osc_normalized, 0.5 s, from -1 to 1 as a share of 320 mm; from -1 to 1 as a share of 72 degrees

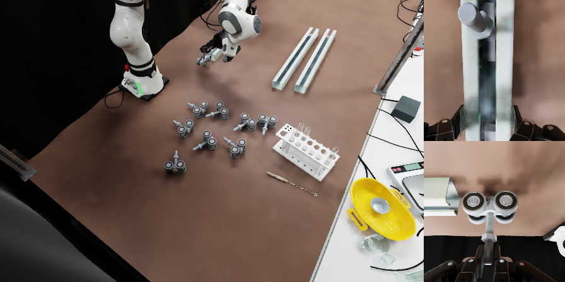R 148 -243 110, -82 -3 -57, 3 -100 1, 12. L 138 220 28, 0 1 -100, -100 -1 0, 57. Camera 843 -1145 870, -36 46 -81, 84 54 -7

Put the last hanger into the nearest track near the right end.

[-0.004, 0.000, -0.030, 0.000, 0.003, -0.001, 1.00, 0.000, 0.000, 0.000, 0.000, 0.000, 0.000, 0.26]
